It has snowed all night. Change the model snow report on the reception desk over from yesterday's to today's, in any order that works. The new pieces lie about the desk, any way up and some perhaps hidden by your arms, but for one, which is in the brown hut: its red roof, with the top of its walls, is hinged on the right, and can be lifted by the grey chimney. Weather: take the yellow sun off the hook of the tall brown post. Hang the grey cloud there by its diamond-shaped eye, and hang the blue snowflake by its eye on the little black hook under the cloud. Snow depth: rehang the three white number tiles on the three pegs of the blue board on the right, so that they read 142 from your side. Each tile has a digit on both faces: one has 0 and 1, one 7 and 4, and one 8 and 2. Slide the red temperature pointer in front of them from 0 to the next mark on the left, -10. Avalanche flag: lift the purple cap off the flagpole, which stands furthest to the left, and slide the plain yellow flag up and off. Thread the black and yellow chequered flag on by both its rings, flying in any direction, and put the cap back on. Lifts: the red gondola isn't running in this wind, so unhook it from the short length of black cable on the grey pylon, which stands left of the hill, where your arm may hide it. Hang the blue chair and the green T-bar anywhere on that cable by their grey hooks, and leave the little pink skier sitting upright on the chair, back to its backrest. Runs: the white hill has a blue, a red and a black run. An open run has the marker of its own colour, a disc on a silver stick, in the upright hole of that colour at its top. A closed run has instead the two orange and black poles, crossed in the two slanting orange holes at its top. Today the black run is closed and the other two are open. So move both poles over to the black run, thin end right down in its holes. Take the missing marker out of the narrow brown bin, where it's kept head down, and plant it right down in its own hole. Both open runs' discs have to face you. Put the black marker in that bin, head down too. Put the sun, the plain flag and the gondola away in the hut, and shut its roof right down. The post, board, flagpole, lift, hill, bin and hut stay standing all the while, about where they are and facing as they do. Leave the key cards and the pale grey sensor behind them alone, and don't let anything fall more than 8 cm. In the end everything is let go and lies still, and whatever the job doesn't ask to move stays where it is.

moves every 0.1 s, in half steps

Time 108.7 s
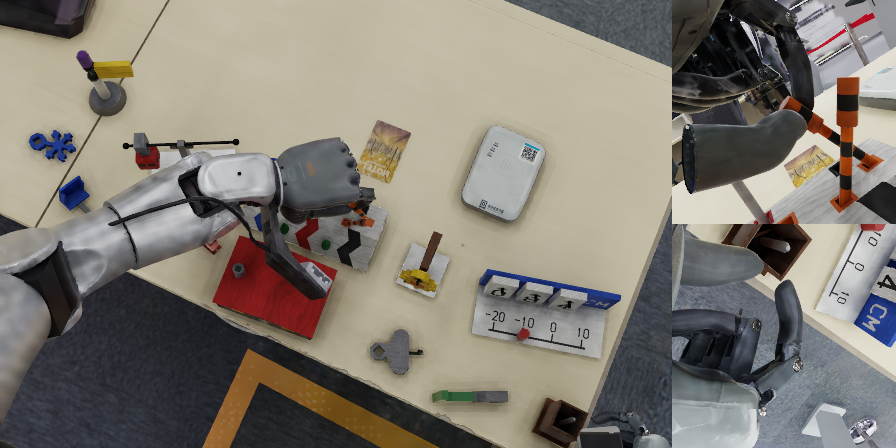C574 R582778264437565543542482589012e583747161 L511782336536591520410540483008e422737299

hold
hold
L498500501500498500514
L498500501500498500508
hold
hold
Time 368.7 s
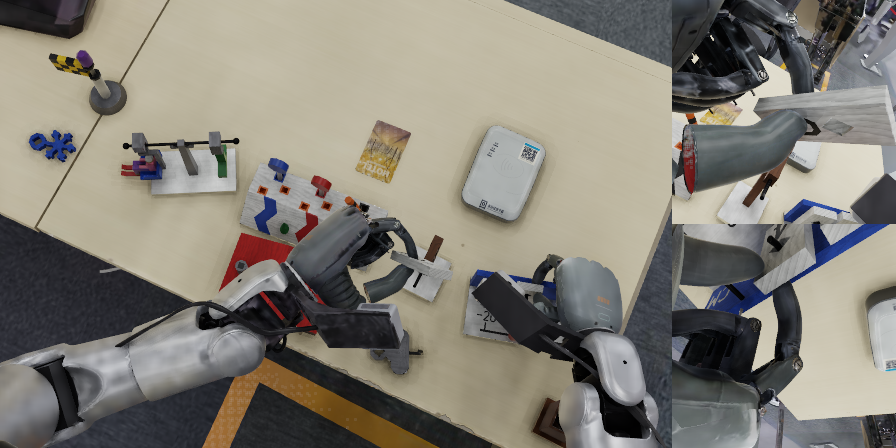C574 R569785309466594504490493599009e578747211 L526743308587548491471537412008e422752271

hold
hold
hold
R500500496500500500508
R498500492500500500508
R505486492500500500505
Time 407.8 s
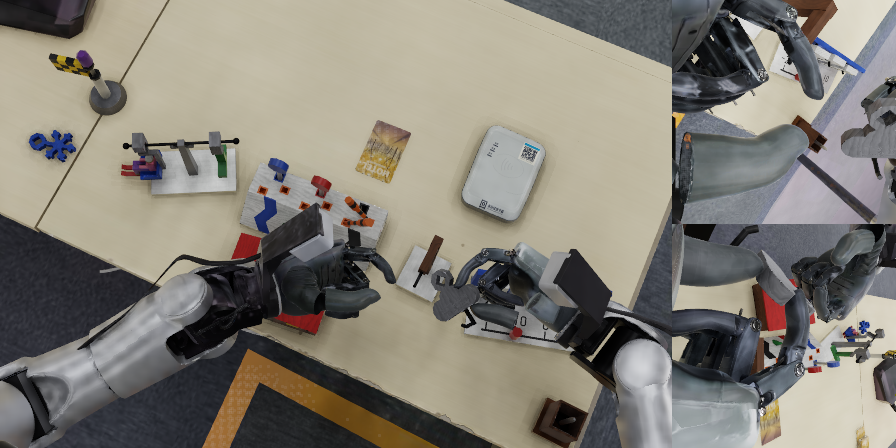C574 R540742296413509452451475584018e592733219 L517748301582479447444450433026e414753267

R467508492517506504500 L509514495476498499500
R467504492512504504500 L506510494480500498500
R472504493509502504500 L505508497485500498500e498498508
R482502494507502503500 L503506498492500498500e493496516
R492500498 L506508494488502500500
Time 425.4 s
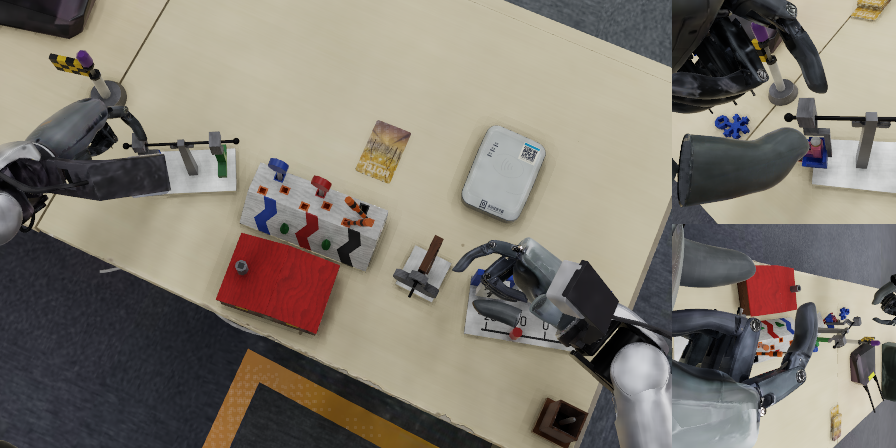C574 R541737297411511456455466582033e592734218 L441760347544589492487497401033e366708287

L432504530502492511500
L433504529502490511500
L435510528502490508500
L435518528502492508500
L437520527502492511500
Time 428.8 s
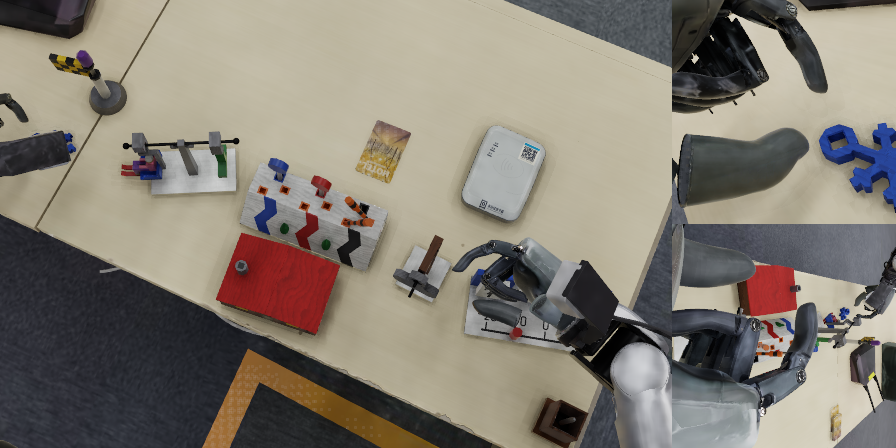C574 R541737297411511456455466582034e592734218 L394795367525597502506501400033e375723288

L513520499499502498500
L513524499
L510524501
L508524502
L508524502
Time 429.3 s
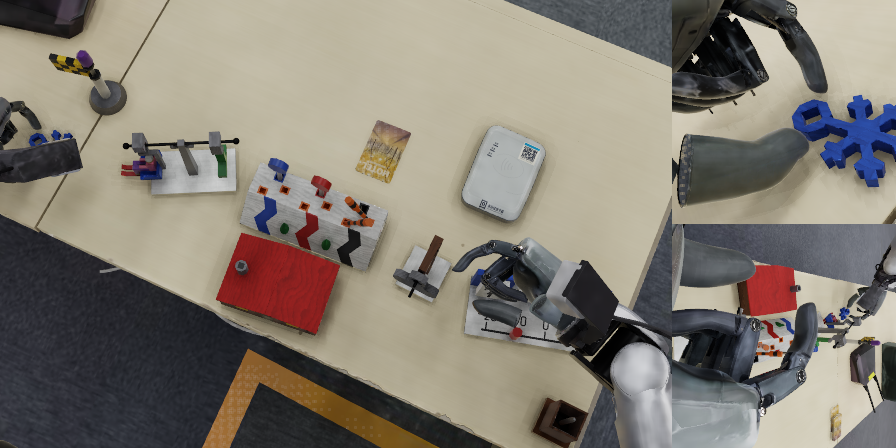C574 R541737297411511456455466582034e592734218 L397801366526597501505500400033e380727289

L504516502500500500493
L502506503500500500493
L500502504500500500493
L502502503500500500495
L501500502500500500486
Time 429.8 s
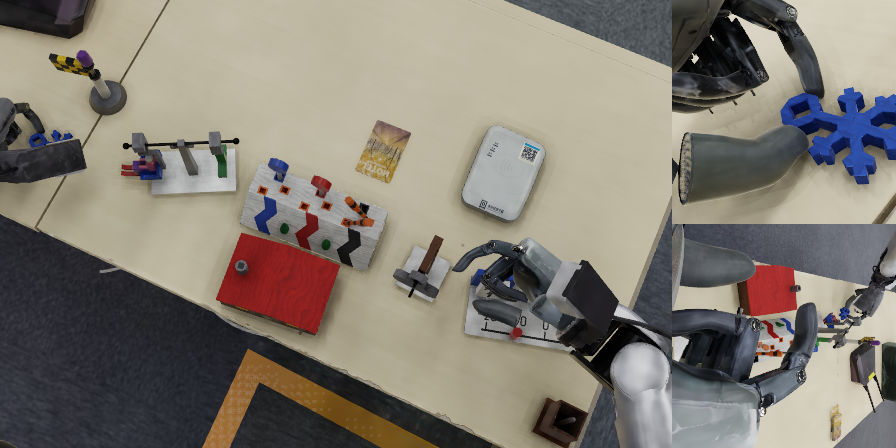C574 R541737297411511456455466582034e592734218 L398803367526597501505500400025e383729290

L500500500500500500487
L500500500500500500493
L498500501500500500493
L498500501500500500493
L500488500
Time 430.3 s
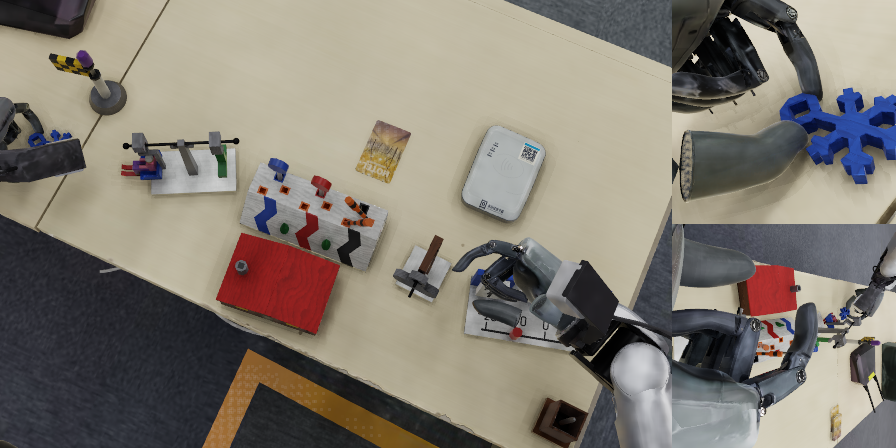C574 R541737297411511456455466582034e592734218 L398802367526597501505500400022e382728290

L502476499
L497470499
L496470500
L496472500
L498472501
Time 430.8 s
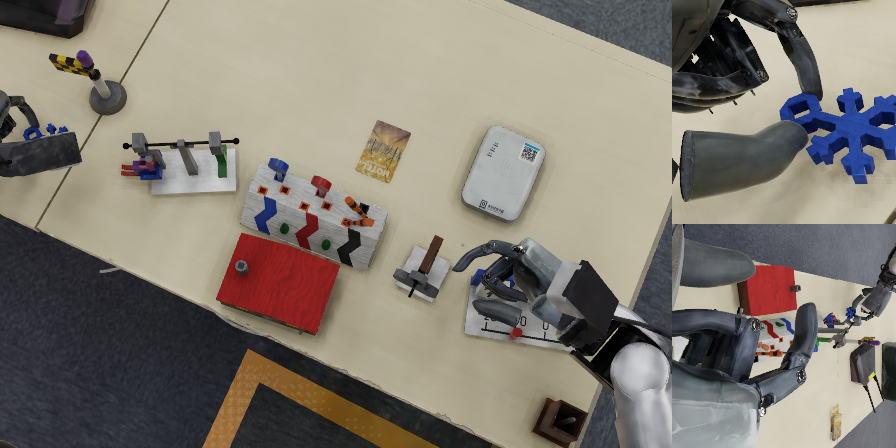C574 R541737297411511456455466582034e592734218 L398796367526597501505500400022e376724289

L498470501
L498470501
L498482501
L498494501
hold
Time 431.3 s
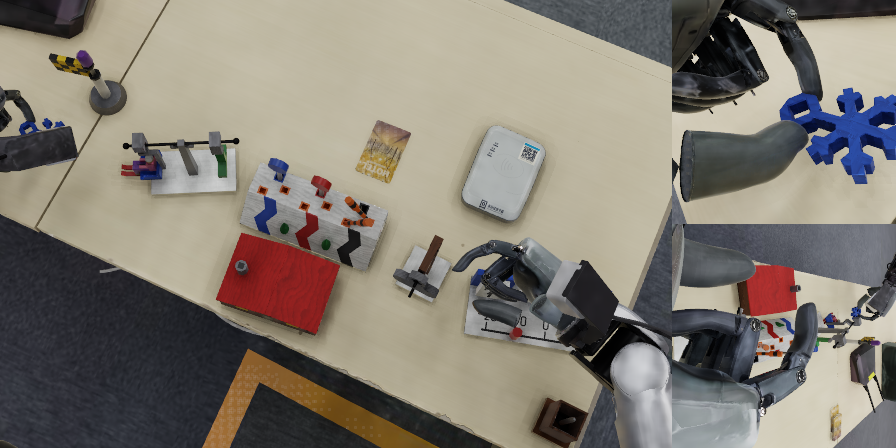C574 R541737297411511456455466582034e592734218 L398792367526597501505500400022e373720288

hold
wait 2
R499506506492506502489 L510470496504502502490
R499510510485512502489 L519442493505504504490
R496512509482514502494 L523434491505506504490
R496512509483514503500 L523436488505508504490
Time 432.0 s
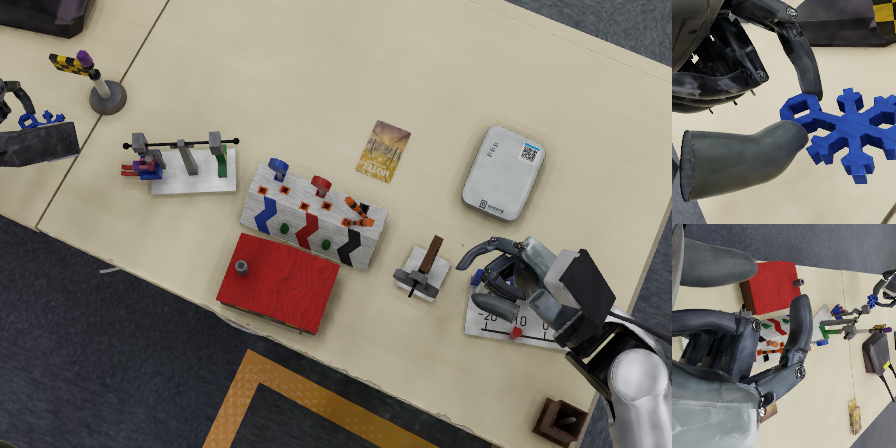C574 R541738299407506463463474589027e592735216 L402781366524597503502503400022e368712287

R496514509482514504500 L526434489505508504490
R496514509483514503500 L524436490504508502490
R496512509483514503500 L524438490506508501490
R497512511480514503500 L524434490507506503490
R496512509483512503500 L524436490505506504490
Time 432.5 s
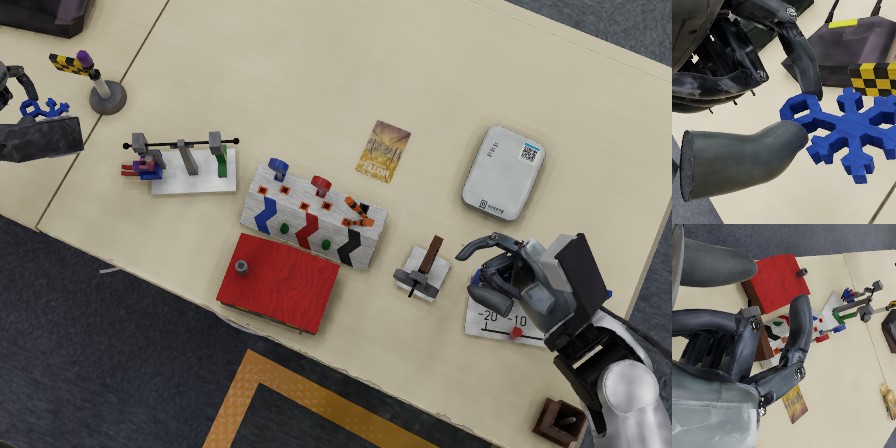C574 R541742303403499475476489596027e591738214 L408764363522597507496508400022e363698287

R496510509483512503500 L526436489505508504490
R495512510482514504500 L528436488505508504490
R495510510483514503500 L528438488505508504490
R492510510483514503500 L535444485508510505490
R493510511483514503500 L543446483509512506490
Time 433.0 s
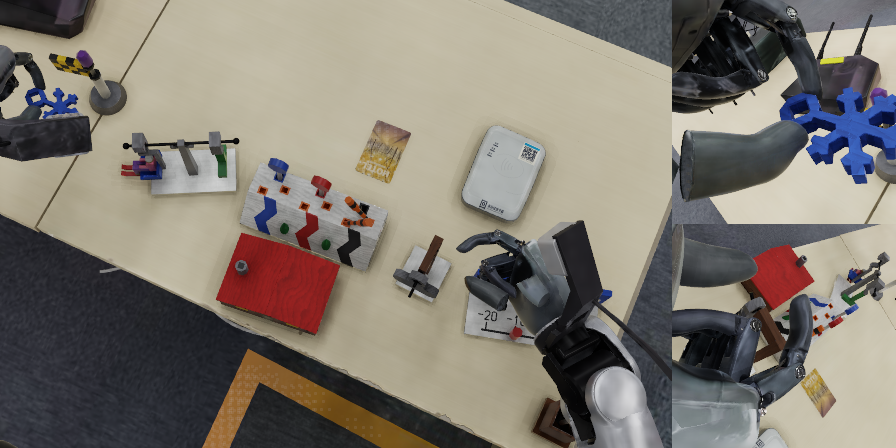C574 R541745306401494489489504599027e589740213 L416749360518598510488512401022e362686288

R492510510483512503500 L544448484509512506490
R495508510482514504500 L552456482511514507490
R493508511482514504500 L561466477514518508490
R492510510484512505500 L562472476513518506490
R493510511484512505500 L564482477511516507490
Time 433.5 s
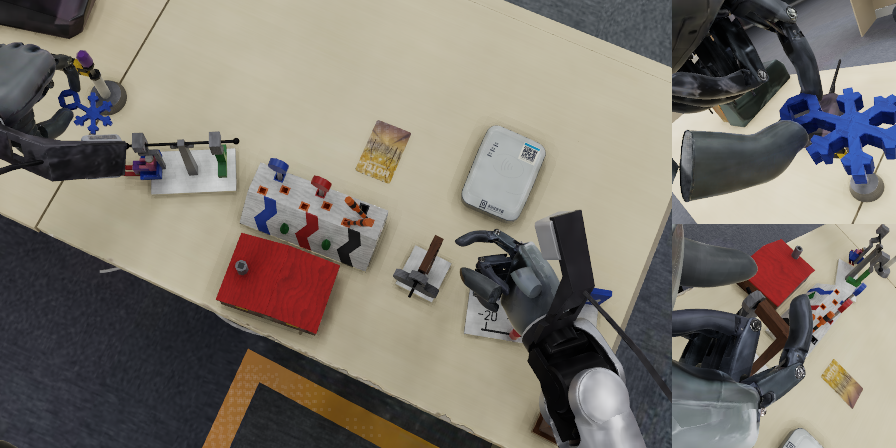C574 R541748309400491504502521598027e586741213 L429740355512598518474521406022e362686288

R493510511483514503500 L567488475514518508490
R493506511483514503500 L569492474513518506490
R493502507492506502500e509488511 L567494475513516506490
R494498501e518482510 L571494475513518506490
R507494503 L568498472511518507490e525578503
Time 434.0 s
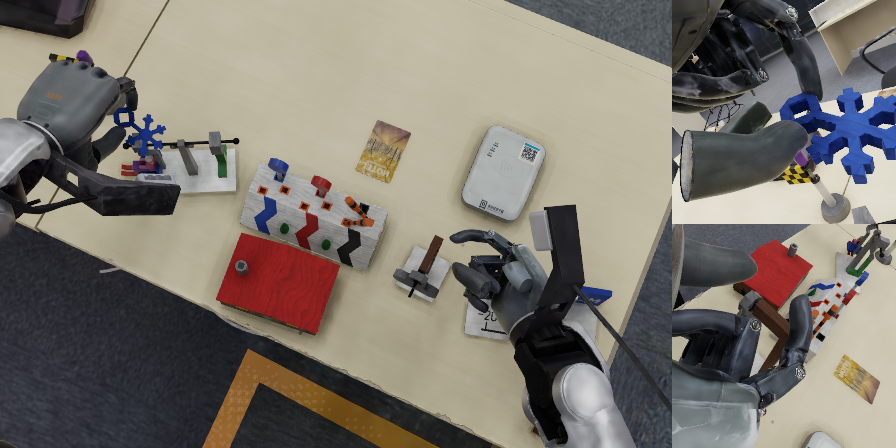C574 R539750311401490511508529595027e586740215 L446739348507596528457529414022e366702290

R506496501 L568496472513518506490e537606491
L569498474513516506490
Re514486508 L566500473510516505490
Re517482508 L569496474513518506490
R505492504 L570496473514518508490e555558509
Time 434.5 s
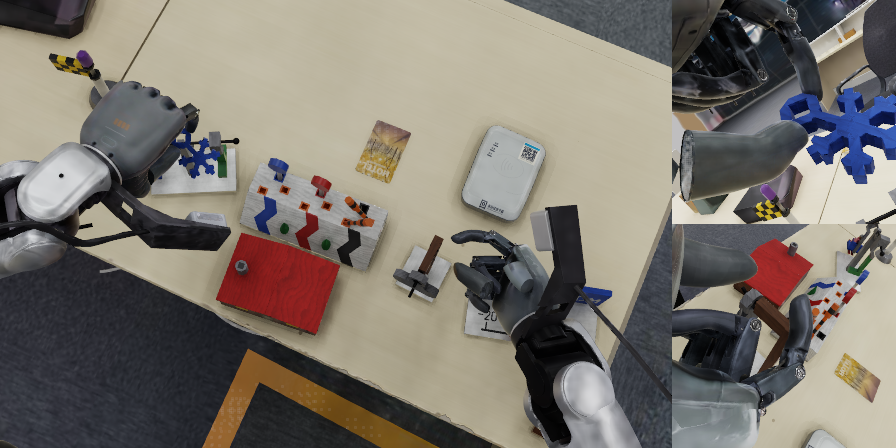C574 R540750311401490512508529595027e588738216 L463740342505592539442534426022e376721290

R501496502 L568496472513518506490e559560504
L568494472512518504490
L569496471511518507490
Re511486507 L568496472512518509490e561540507
Re513486506 L569496474514518508490e565542502
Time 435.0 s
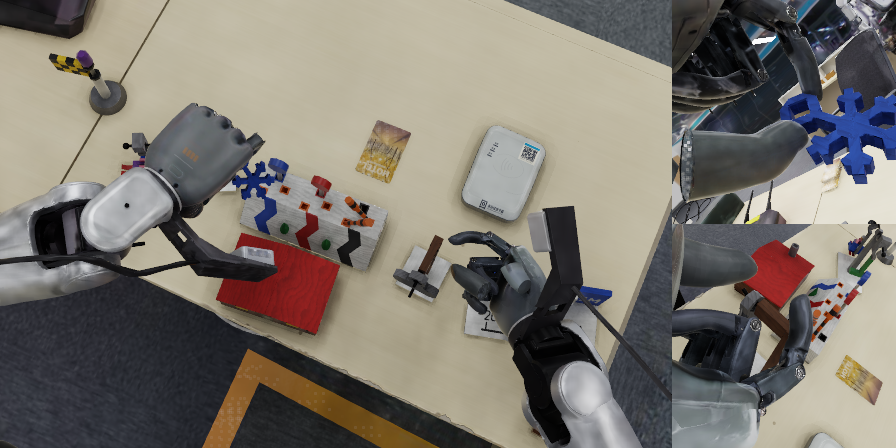C574 R539750311401490511508530595027e589737217 L479739335504587549428537441022e391732293

R507492503 L569498471513518506490
R504494502 L566498473511518507490
L566498473512518509490e563522506
L569498474515518509490e568526503
L569502471511518507490
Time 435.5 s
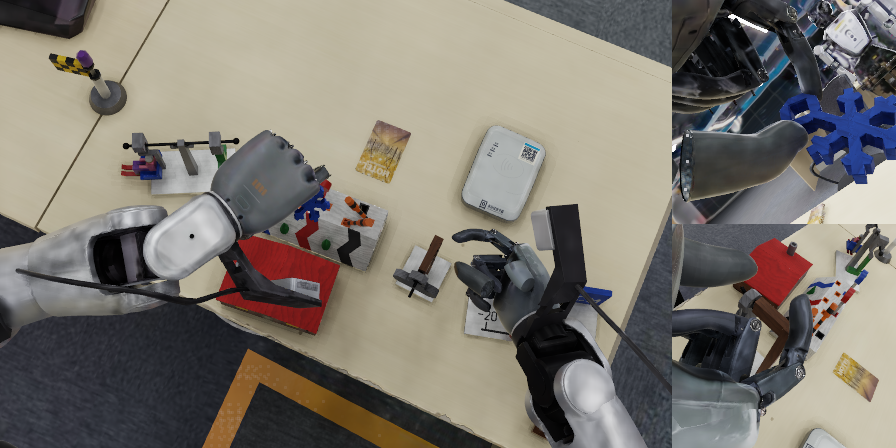C574 R540749311401490511508529595027e590736217 L496739328506581558417537457022e406738295

L566502473511518507490
L568502472512518509490
L566502473514516510490e559502508
L567506475514518510490e557500509
L566510473512518509490
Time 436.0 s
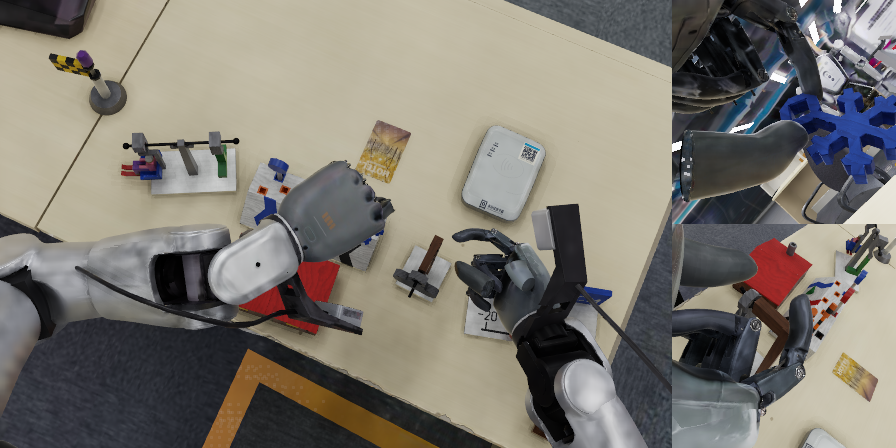C574 R540749311401490511508529595027e590736217 L513741322509575566409533475022e419738298

L561508477511516507490
L539504483508510505490
L530502488507508503490
L530506488507508503490
L532506487507508503490e523480519
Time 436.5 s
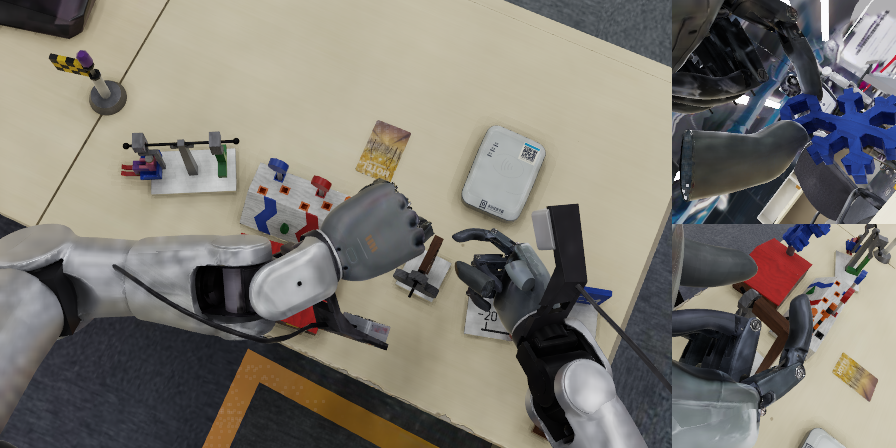C574 R540749311401490512508529595027e590736217 L522743318512571569406531485022e427735300

L526504489505506504490e519480519
L520500495507506503490
L517502494504506502490
L513502494
L511500495503502501490
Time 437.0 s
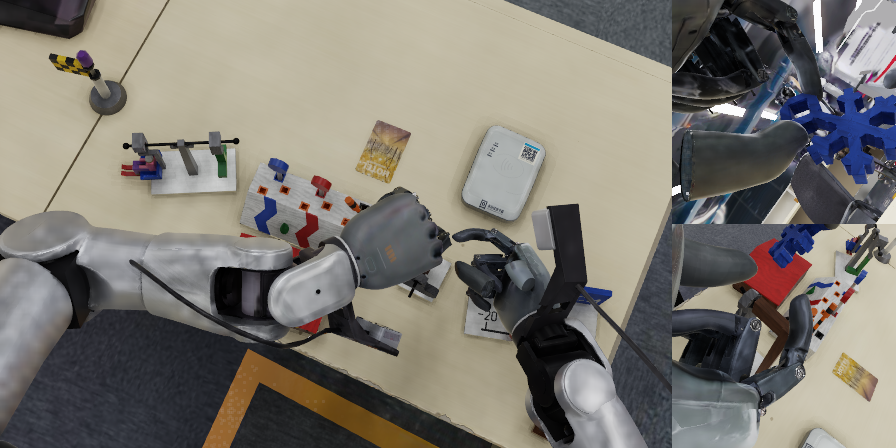C574 R540749311401490512508529595027e590736217 L527744316513569571405529490022e430733303

L511502495504502502490
L511502495504504502490
L511502495
L508500498
L505500497e502490508
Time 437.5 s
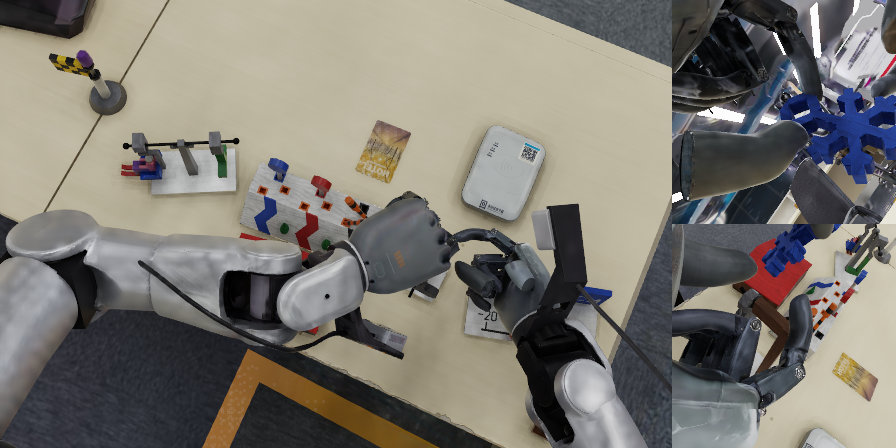C574 R540749311401490512508529595027e590736217 L529744315514568572404528492022e432732303

L502498499e501490509
hold
hold
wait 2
R489500502
R479498504
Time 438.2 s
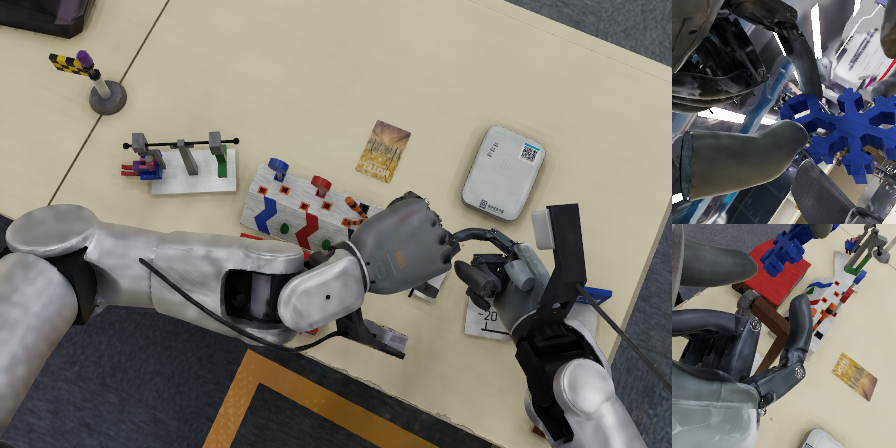C574 R539749311401490512509529595027e590736218 L529744315514568572404528492022e432731304

R472496503
R472496501
R481498500
R484500501
R484502501
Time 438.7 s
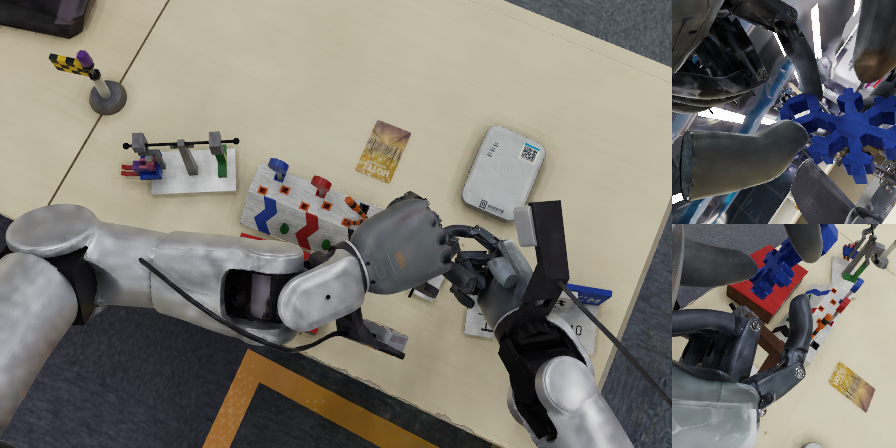C574 R534748312401490512508529595027e588737219 L529744315514568572404528492022e432731304

R484500501
R485500502
R488502500
R494506501499498498489
R499508506499500498489 L500500500500500500504
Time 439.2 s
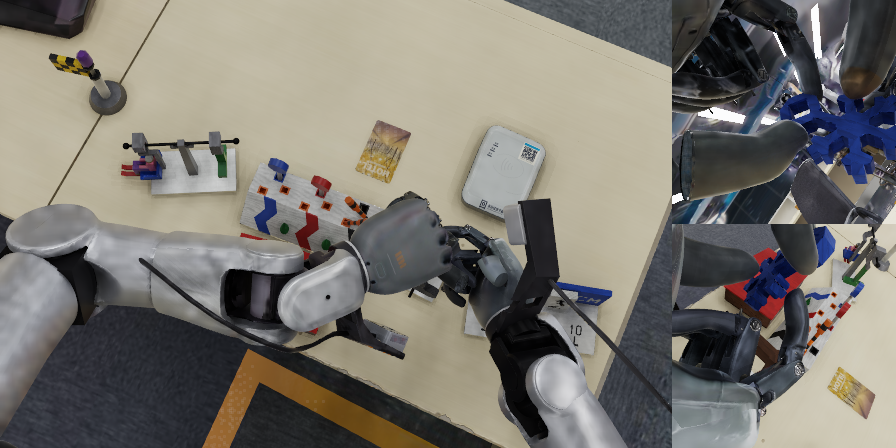C574 R532749312401490511508529595019e586737220 L529744315514568572404528492022e432731304

R499506506500500500495
R498504504500500500495
R499504503500500500495
R499504503500500500487
R498502501500500500489
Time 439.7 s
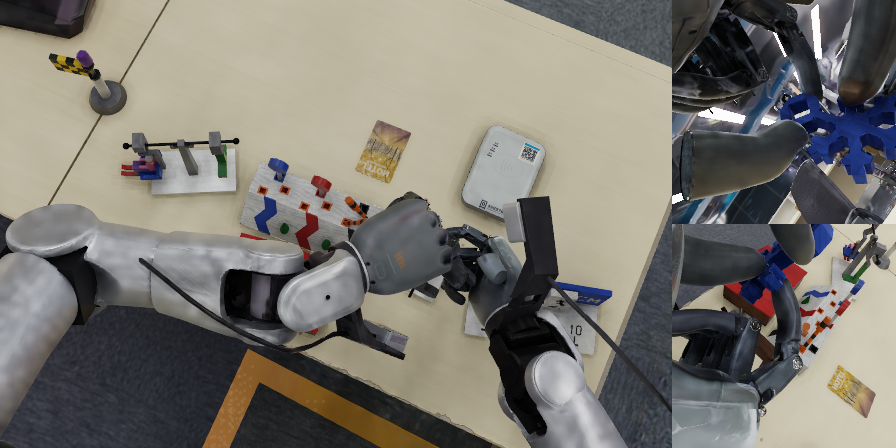C574 R532749313401490511508529595005e586737221 L529744315514568572404528492022e432731304

R498500501500500500495
hold
hold
hold
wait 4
L500500500500500500514
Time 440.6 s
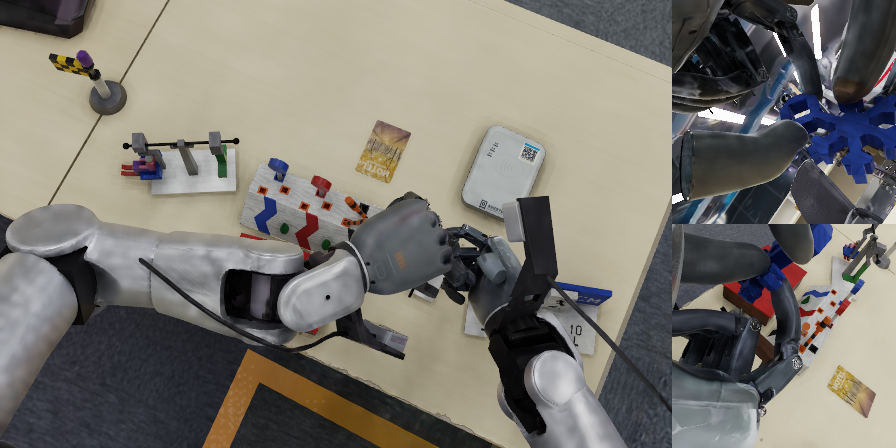C574 R532750313401490511508529595003e586737221 L529744315514568572404528492022e432731304

L498500501501502502511
L497500499501500502512
L495498496502500499512
L496480486501502497507
L496466479
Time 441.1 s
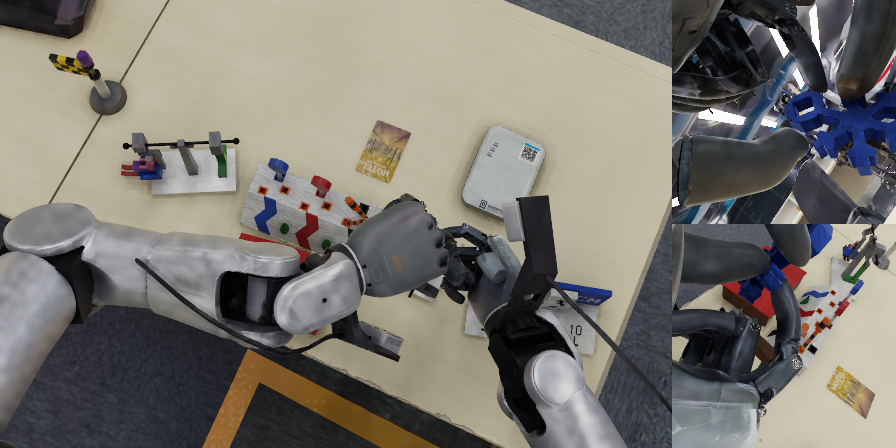C574 R532749313401490511508529595003e585737221 L527743314513568572404527492033e432731304

L498456478
L500454477
L502470485
L503486493
L502494496
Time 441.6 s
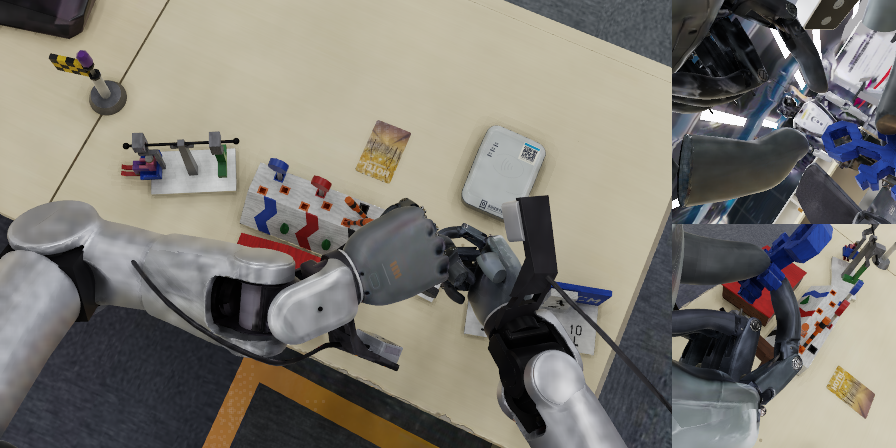C574 R532749313401490511508529595003e586737221 L527736311514568572404527493033e433730305

L502494496
L503494498
L503494498
L502494496
L502496496
L502496496
L502496496
L502496496
L502496496
L502496499
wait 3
R501514476504506488500
R504528453511512477500
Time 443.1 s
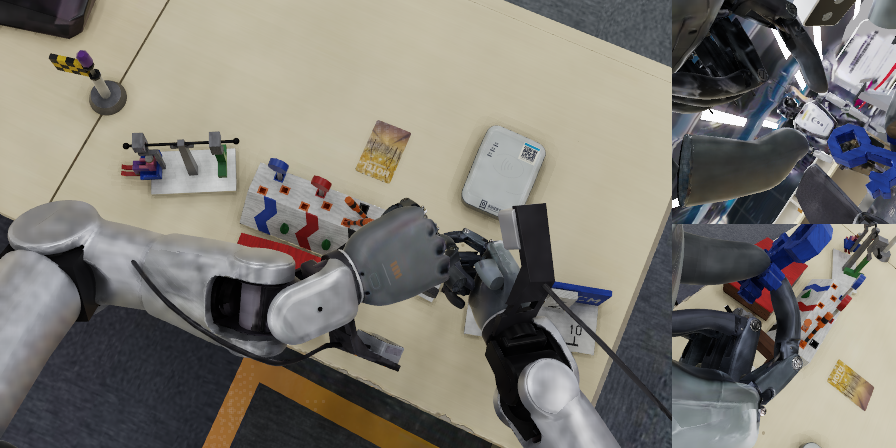C574 R532751310401496514513525596003e586738219 L527736311514567572404528493033e433730305

R505540443512514474500
R506542442511514472500e494540440
R499548444510514475500e477546439
R489566444508514479500
R490546464503508486500
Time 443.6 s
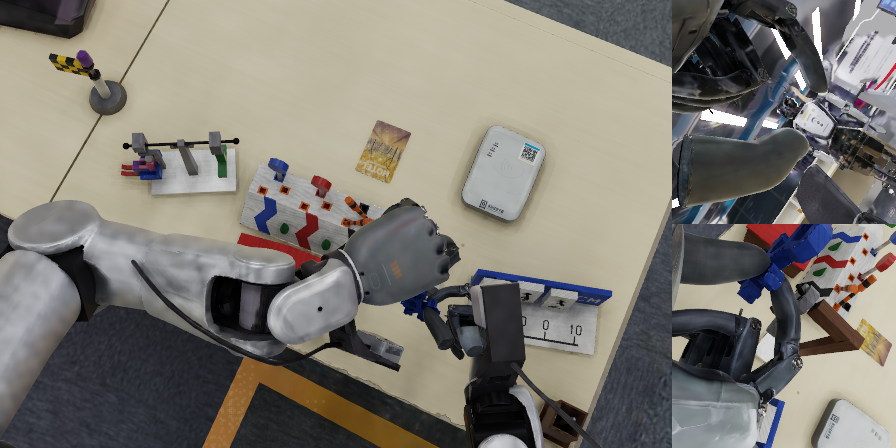C574 R532762297405517527528509595003e583746207 L527736311514568572404528493033e433730305

R487544480504508491500e460532466
R482556483507512489500e437542463
R465576474500510493500
R468570489501508497500
R473562502501508497500
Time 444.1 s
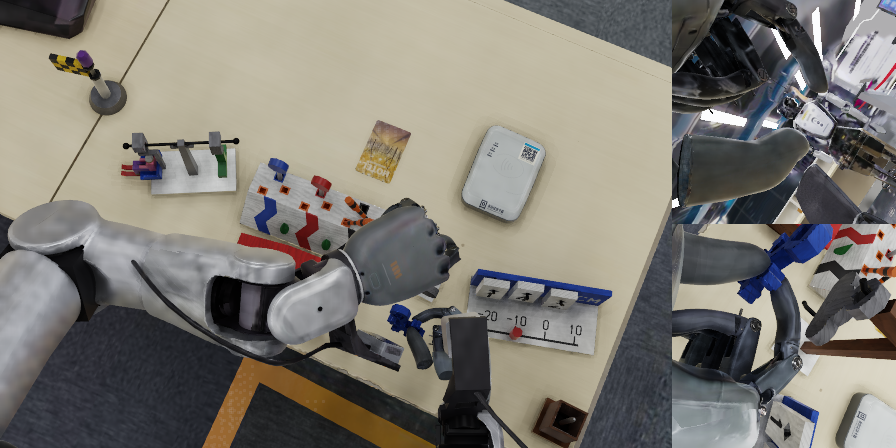C574 R528776295410523536537501593003e572753201 L527736311514568572404528493033e433730305

R475554506500508500500e423522486
R480538505e431518484
R485536498497500502500
R506522506
R516514511500502500500
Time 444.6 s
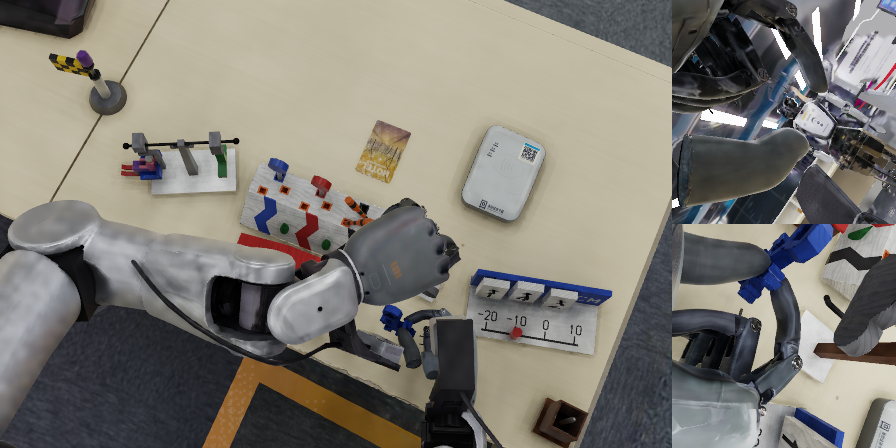C574 R527784297411524539540501592003e561755200 L527736311514568572404528493033e433730305

R515510512e471504495
R511510510502502499500e467506492
R494516499
R501510502
R508506505
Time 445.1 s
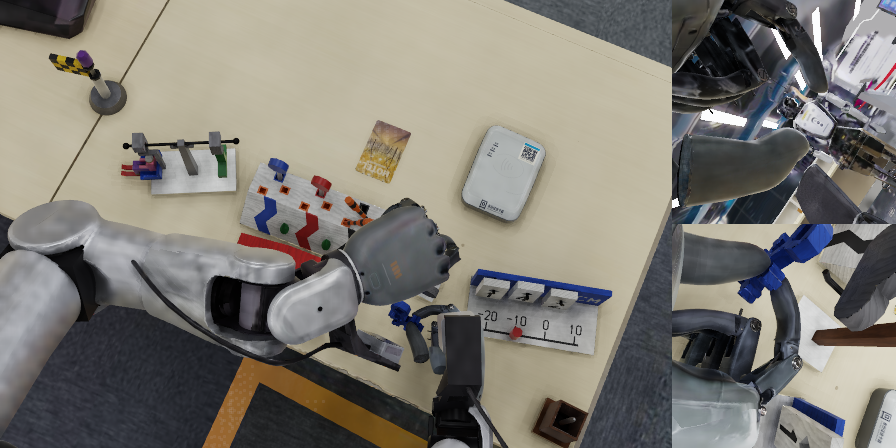C574 R530786298411524540541500591003e558756200 L527736311514568572404528493033e433730305

R508506505e483502499
R506506506e480502498
R496508500
hold
hold
